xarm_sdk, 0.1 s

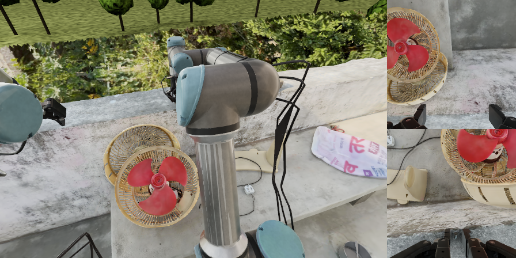R 698 -122 395, 0 -1 -100, 4 100 -1, 20. L 374 307 600, 44 0 -90, -1 100 0, 88. Camera -121 -1 937, 74 -17 -65, -23 -97 0
right.set_servo_cartesian([698.2, -122.4, 394.5, -179.5, 0.2, 177.9])
right.set_gripper_position(197)
left.set_servo_cartesian([374.2, 306.7, 600.1, -179.7, 26.0, -179.0])
left.set_gripper_position(850)

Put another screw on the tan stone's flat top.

right.set_servo_cartesian([698.2, -122.4, 394.6, -179.5, 0.6, 177.9])
right.set_gripper_position(1)
